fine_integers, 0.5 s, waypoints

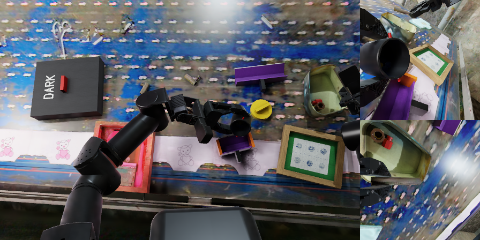R 542 -510 127, 61 -23 -76, 32 -81 50, 18. L 424 -144 92, -3 -88 -48, -53 42 -73, 72. Camera 153 -3 1015, 28 9 -95, 4 -100 -8
54168,-51028,12679,25378,6635,7922,1814,42425,-14356,9182,6596,-23791,13908,7204

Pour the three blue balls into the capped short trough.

54218,-51151,12609,25371,6590,7956,0,42322,-14741,9702,6469,-23754,13990,3101
